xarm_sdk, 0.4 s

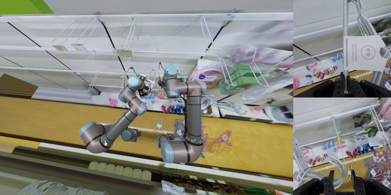R 472 -83 1208, 17 0 -99, -28 -96 -5, 41. L 471 117 1174, 36 -9 -93, -29 -96 -2, 6. Camera 81 2 1898, 37 10 -92, 11 -99 -6
right.set_servo_cartesian([471.5, -83.1, 1208.1, -177.3, -9.3, -16.5])
right.set_gripper_position(396)
left.set_servo_cartesian([471.2, 116.5, 1174.2, -178.6, -21.8, -17.1])
left.set_gripper_position(54)

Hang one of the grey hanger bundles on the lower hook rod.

right.set_servo_cartesian([455.0, -130.6, 1301.1, -177.4, -9.2, -16.5])
right.set_gripper_position(394)
left.set_servo_cartesian([471.2, 116.5, 1174.5, -178.6, -21.8, -17.1])
left.set_gripper_position(0)
